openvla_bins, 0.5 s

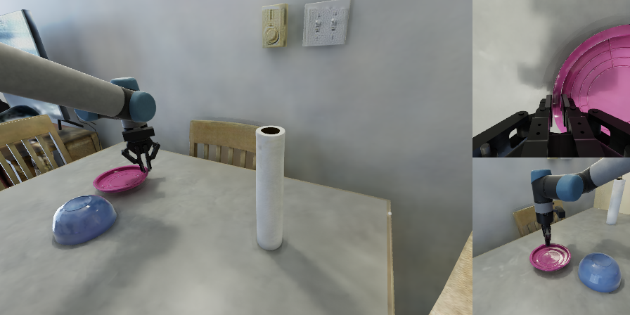R -326 33 833, 6 90 43, -88 25 -41, 11. Camera 425, -6 -90 -43

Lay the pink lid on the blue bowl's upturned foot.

127 110 119 128 128 128 1
